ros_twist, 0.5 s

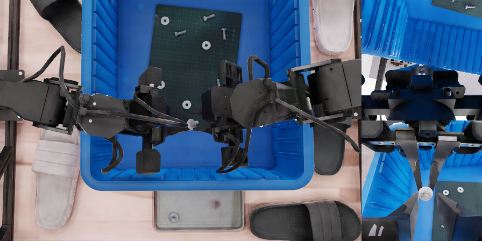R -80 -28 232, -13 73 -67, 99 2 -17, 23. L -85 -2 213, -8 -90 -44, 98 0 -18, 10. Camera -118 -7 861, 6 2 -100, 0 -100 -2

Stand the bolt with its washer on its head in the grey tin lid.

right_twist: {linear: {x: -0.001, y: 0.002, z: 0.000}, angular: {x: 0.00, y: 0.01, z: 0.01}}
right_gripper: {position: 0.000}
left_twist: {linear: {x: 0.000, y: 0.000, z: 0.000}, angular: {x: 0.00, y: 0.00, z: 0.00}}
left_gripper: {position: 0.000}
